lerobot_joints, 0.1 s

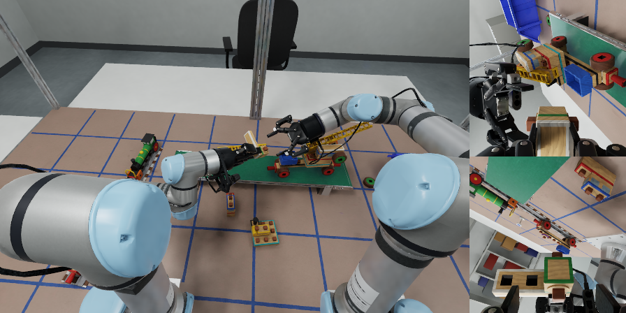R joints 86 -76 93 -67 -31 20, 491 -46 302, -28 88 -39, -81 -44 -39, 73. L joints -93 -94 -137 25 42 134, 460 14 292, 56 -77 -31, 15 47 -87, 31. Camera -110 57 897, 67 3 -74, 6 -100 1
{"right_j1.pos": 85.9, "right_j2.pos": -76.2, "right_j3.pos": 92.9, "right_j4.pos": -66.7, "right_j5.pos": -31.4, "right_j6.pos": 19.8, "right_grip.pos": 83, "left_j1.pos": -93.2, "left_j2.pos": -94.3, "left_j3.pos": -137.4, "left_j4.pos": 25.2, "left_j5.pos": 42.0, "left_j6.pos": 134.2, "left_grip.pos": 36}

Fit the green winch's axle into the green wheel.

{"right_j1.pos": 85.9, "right_j2.pos": -76.2, "right_j3.pos": 92.9, "right_j4.pos": -66.7, "right_j5.pos": -31.4, "right_j6.pos": 19.8, "right_grip.pos": 82, "left_j1.pos": -92.9, "left_j2.pos": -94.7, "left_j3.pos": -137.3, "left_j4.pos": 26.2, "left_j5.pos": 41.3, "left_j6.pos": 134.2, "left_grip.pos": 0}
